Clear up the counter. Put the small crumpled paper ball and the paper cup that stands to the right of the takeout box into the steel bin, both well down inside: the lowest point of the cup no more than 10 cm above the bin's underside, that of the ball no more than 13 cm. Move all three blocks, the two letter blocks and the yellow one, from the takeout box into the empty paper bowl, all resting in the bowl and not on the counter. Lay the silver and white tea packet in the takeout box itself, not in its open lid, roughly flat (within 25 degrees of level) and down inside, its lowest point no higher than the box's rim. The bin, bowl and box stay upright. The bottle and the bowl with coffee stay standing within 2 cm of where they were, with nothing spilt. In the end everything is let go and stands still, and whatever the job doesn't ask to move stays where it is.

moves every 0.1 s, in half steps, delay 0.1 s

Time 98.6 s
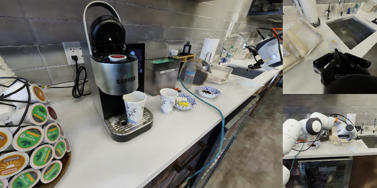C529 R730569487506565576600491500000e680496341

R524528573516524516500
R508530561513516510500
R499530553510510506500
R491530546507506504500
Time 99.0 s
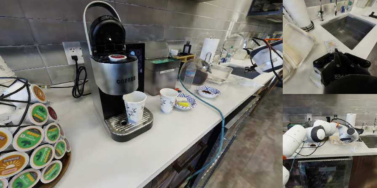C529 R734576495509562578599499489000e683510346

R490530540506504501500
R489530538
R487530537
R490518532
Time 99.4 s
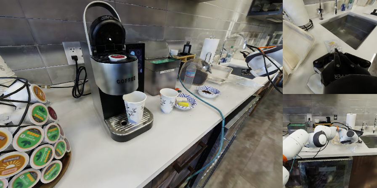C529 R733583499509561579599500488000e685521347

R492504525
R493492519
R493484515
R495480513
